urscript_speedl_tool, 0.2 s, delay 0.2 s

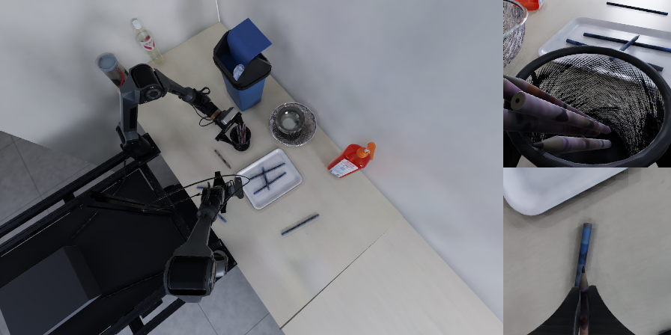R -122 861 131, 0 97 24, 13 24 -96, 7. L -56 844 372, 72 41 -56, -61 0 -79, 86. Camera 911, 0 97 26, 100 0 0

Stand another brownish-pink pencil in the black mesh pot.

speedl(in_tool([0.057, -0.096, -0.043, 0.46, 0.26, -0.50]), a=5) # right
rq_move(255) # right
speedl(in_tool([0.000, 0.000, 0.000, 0.00, 0.00, 0.00]), a=5) # left
rq_move(77) # left
